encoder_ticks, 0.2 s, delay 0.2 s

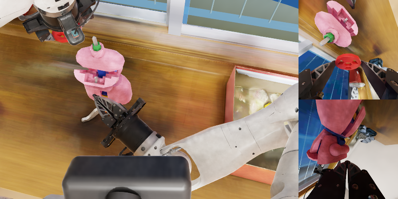R joints -12 -59 -39 -125 -153 3 69, 330 111 267, 65 73 19, -58 64 -51, 0. L joints -77 -82 72 -102 -39 -20 -50, 455 179 373, 35 19 -92, -54 84 -4, 68. Camera 0 -25 854, 49 2 -87, 2 -100 -1
1912,1381,1606,627,305,2083,2828,0,1173,1114,2870,882,1605,1822,1483,68

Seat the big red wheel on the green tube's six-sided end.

1912,1381,1606,627,305,2083,2828,0,1129,1005,2796,907,1453,1950,1370,27
